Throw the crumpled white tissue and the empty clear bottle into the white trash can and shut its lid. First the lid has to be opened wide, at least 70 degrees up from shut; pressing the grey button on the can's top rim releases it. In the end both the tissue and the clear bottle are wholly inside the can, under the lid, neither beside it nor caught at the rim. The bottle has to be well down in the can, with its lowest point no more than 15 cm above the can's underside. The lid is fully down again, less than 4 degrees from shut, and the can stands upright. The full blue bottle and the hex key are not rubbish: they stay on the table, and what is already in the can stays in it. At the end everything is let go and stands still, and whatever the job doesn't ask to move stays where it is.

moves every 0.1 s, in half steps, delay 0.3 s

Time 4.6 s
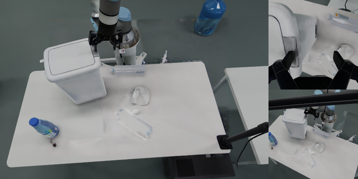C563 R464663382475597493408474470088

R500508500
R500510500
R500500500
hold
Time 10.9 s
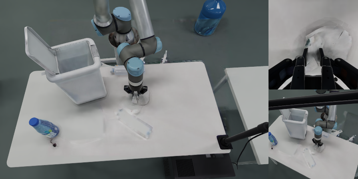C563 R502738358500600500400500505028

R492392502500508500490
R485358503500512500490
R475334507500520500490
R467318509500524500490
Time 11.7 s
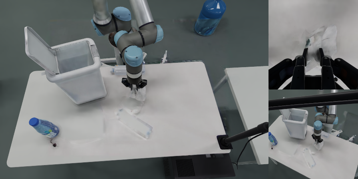C563 R499716358500600500401500512028

R459318511500528500490
R467356509500522500490
R466352511498524499490
R463348511498524499490
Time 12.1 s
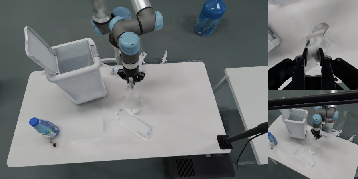C563 R495695359500600501403499523028

R461332512498526499490
R458318513500528500490
R466356511500522500490
R465352512500524500490
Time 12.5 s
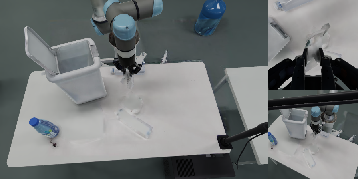C563 R492679360500600500405500532028

R463348511500524500490
R453334514500528500490
R442324517500530500490
R452364516500524500490
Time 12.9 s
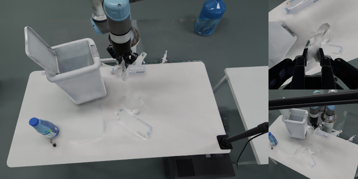C563 R487660361500600501409500541028

R435368520500524500490
R421370524500526500490
R397370531500528500490
R376370535500530500490
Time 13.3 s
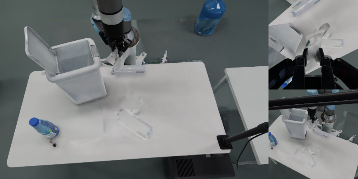C563 R482641363500600501414500551028

R400402530500524500490
R389408533500524500490
R380410537500524500490
R366406540500526500490
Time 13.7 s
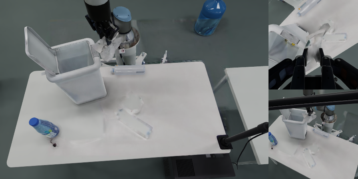C563 R471626366500600501420500560028

R356402541500528500490
R369412540500526500490
R383424534500522500490
R418446526500516500490
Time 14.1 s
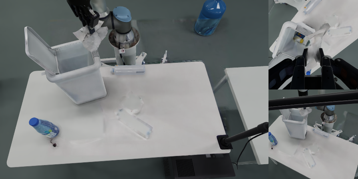C563 R456615370500600501427500568028

R448466518500510500490
R471480511
R485490505
R494494503
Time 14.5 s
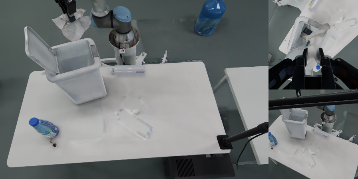C563 R442605374500600501434500575027

R496498502
R496498502
hold
hold
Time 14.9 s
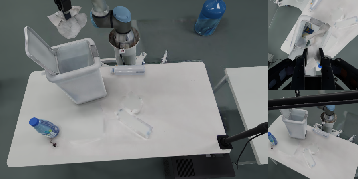C563 R440604374500600501435500576027

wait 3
R499508497
R494530490
R490564478
R481604468
R474644464
R468680468
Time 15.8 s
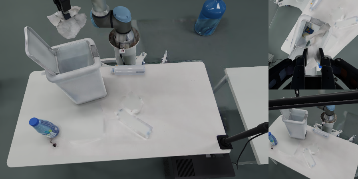C563 R439605374500600501435499576027

R466710478
R465726493
R467730509
R471716522
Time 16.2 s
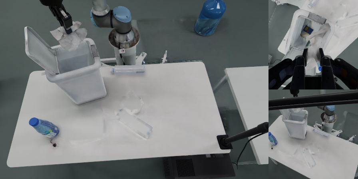C563 R437621370500600501435499576027

R477688528
R484644528
R491596520
R495556513
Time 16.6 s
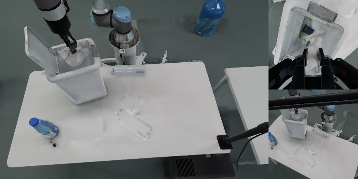C563 R433647370500600501435499576027

R498528508
R500514504
R499506502
hold
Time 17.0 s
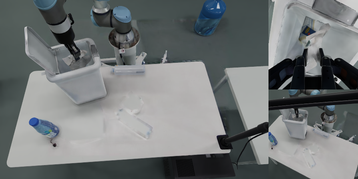C563 R431661373500600501435499576027

hold
R501496498
R501494498
R501494498
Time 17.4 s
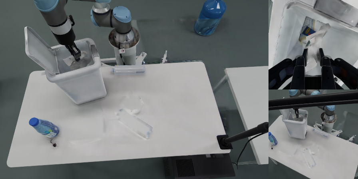C563 R431663373500600501435499576027

R501494498500500500540
R503496499500500500540
R502496501500500500540
R502496501500500500540
R500496500500500500540
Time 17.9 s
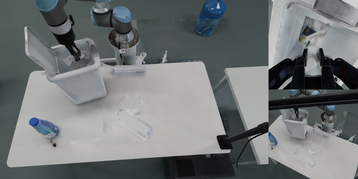C563 R431662373500600501435500576027

R501496498500500500535
R501496498500500500520
R501498498500500500520
R504472500500498500509
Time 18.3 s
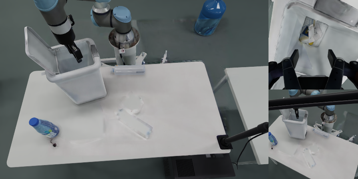C563 R431662373500600501435500576067

R508448502
R536420514503488502500
R563400523508478502500
R593392535513468505500
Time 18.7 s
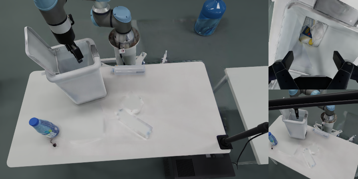C563 R431661373500600501435500576087

R616390544517460507500
R629392549518456508500
R637394554518454508500
R637396554519454507500
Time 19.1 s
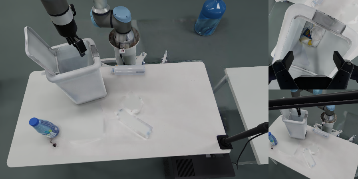C563 R437651375499600503430497571087

R636400553519454507500
R618412547518460506500
R602424540513464505500
R571448529510476503500
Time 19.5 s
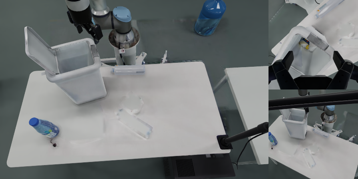C563 R454638381495599511418489556087

R545468519505484503500
R525482510503492502500
R511492504
R506496501
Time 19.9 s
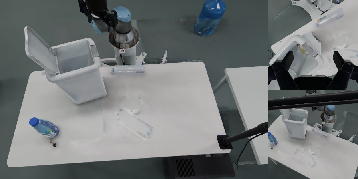C563 R466629386491598516411485542087

hold
hold
hold
hold
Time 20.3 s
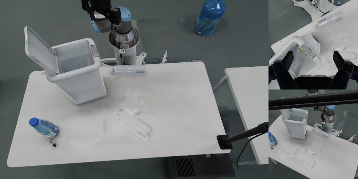C563 R468627387490598516410484540087

R505508496502494501500
R522534485505480503500
R548576470511460504500
R580628458520434509500
R612680454528408512500
R639726460537386517500
R614688474530406513500
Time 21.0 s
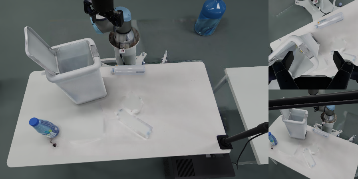C563 R471631385487598518407482533087

R625714491536394514500
R628736514541382517500
R603692518536404514500
R605716538541390517500
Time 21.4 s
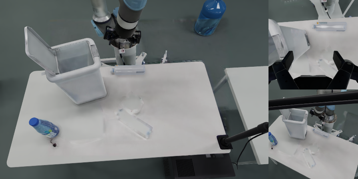C563 R485653380474594522404475491087

R598728562548380521500
R575682555538404518500
R565694572544394521500
R550690582546394524500
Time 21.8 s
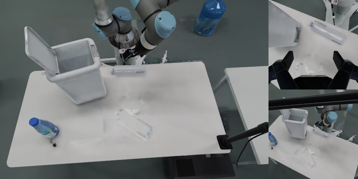C563 R501682382456587521423475442087

R536690590549390526500
R521676591548394528500
R508646583543408525500
R498608563532430521500
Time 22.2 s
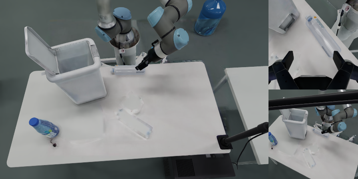C563 R509705391441579513459484410087

R495568541521454512500
R495540525512474507500
R496520511507488504500
R497510505503494502500
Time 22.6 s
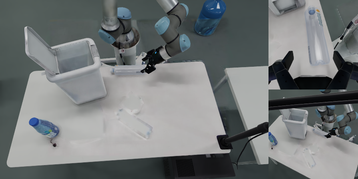C563 R510721399431572503492496400087

R498506503
R499504502
hold
hold
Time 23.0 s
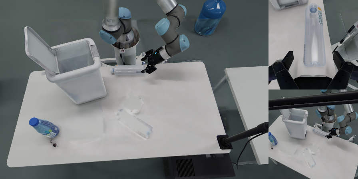C563 R510724402429571500500500400087

hold
R495510501
R490520501
R488526500
R487530499
R487530499
R487528499
R488526500
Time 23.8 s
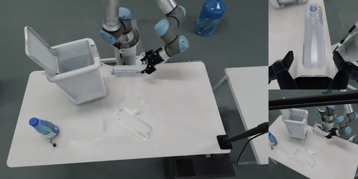C563 R509726402429571500500500400087

R491522499
R491518499
R491518499
R491516499
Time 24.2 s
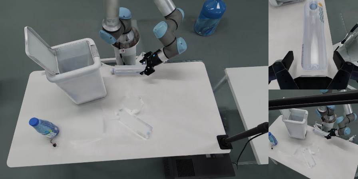C563 R508730402429571500500500400087

R491516499
R493514500
R494512499
R494512499
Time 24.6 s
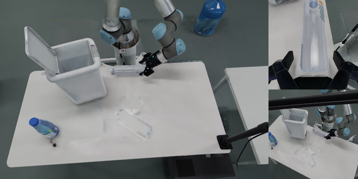C563 R507732402429571500500500400087

R496510500
R496510500
R496508500
R496508500
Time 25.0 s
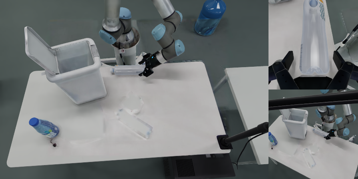C563 R506734402429571500500500400087

R496508500
R496508500
R496508500
R496506500
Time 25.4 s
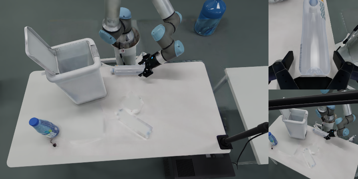C563 R506735402429571500500500400087

R496506500
R496506500
R496508500
R496506500
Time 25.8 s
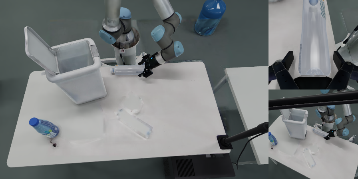C563 R505736402429571500500500400087

R497504498
R498502499
hold
hold
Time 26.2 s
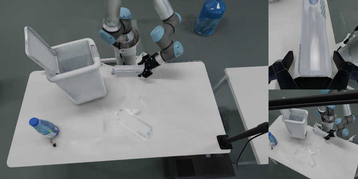C563 R505737402429571500500500400087

hold
R498500499500500500460
R498500499500500500460
R498498499500500500460
R500498500500500500460
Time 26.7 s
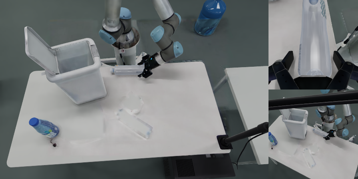C563 R505737402429571500500500400087

R500498500500500500460
R500498500500500500460
R500498500500500500460
R500496500500500500460
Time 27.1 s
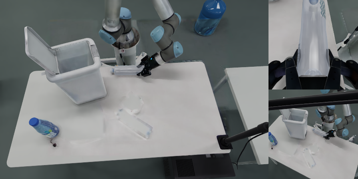C563 R505737402429571500500500400059

hold
hold
R500470500
R500444500497502498490
R497404498491510488490
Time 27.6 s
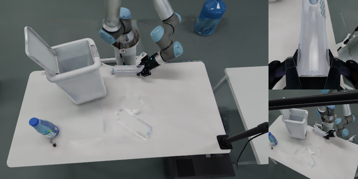C563 R504737402429570500500500400059

R491374495484516479490
R485364494478524471490
R481362493473528463490
R479366492468532459490
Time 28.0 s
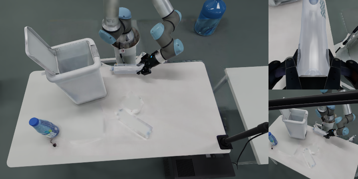C563 R504731402430572500499499400059

R477370491467534458490
R477374491466534455490
R478376490466534455490
R478376490466534455490
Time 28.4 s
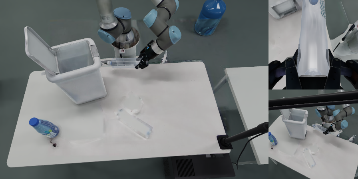C563 R503714401441580499488489401059

R478376490466534455490
R478376490466536455490
R478376490466536455490
R478376490464536454490
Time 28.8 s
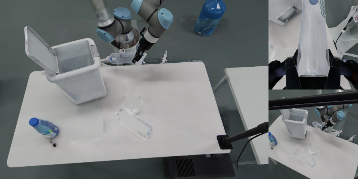C563 R500697399458591493469478407059

R478376490464536454490
R478374490464534454490
R479374488464534454490
R477374487466534455490
